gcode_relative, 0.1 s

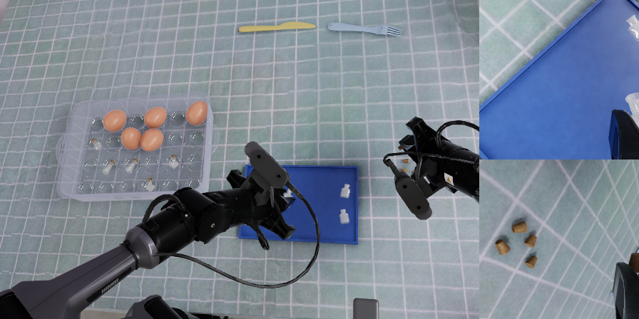R 314 -104 97, 61 42 -67, 48 49 73, 7. L 222 108 92, 37 -45 -82, -72 -69 5, 17. Camera -30 7 863, 38 21 -90, 6 -98 -21

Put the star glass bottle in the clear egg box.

T1 G91 G1 X0.9 Y2.3 Z3.9 A0.2 B-3.2 C2.7 S2.2
T2 G91 G1 X0.0 Y0.0 Z0.0 A0.0 B0.0 C0.0 S13.2
